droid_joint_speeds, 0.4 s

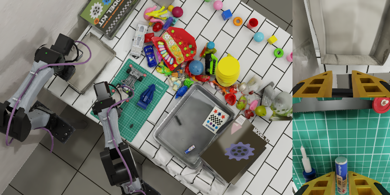R joints 55 111 70 -49 0 53, 196 48 21, -1 1 -100, 3 -100 -1, 12. L joints 13 80 58 -68 -1 12, 216 283 113, 0 1 -100, 2 -100 -1, 20. Camera 213 -105 1422, 8 5 -100, 60 -80 1

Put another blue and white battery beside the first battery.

[0.00, -0.01, -0.01, 0.01, 0.00, 0.00, 0.75, 0.00, 0.00, 0.00, 0.00, 0.00, 0.00, 0.79]
